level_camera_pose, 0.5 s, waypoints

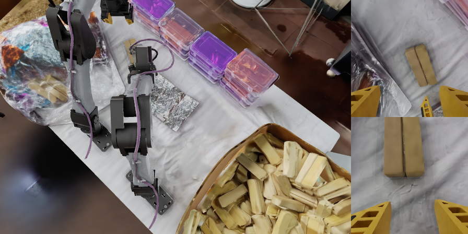R -145 857 452, -22 78 58, 94 1 34, 45. L -219 743 597, -1 100 -2, 100 1 -1, 62. Camera 893, 0 96 26, 100 0 0
R464714363478578558594501534045 L445686399499600498600501499062

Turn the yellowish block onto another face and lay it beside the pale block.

R462719372478578558594501535050 L445685399499600499600501499062
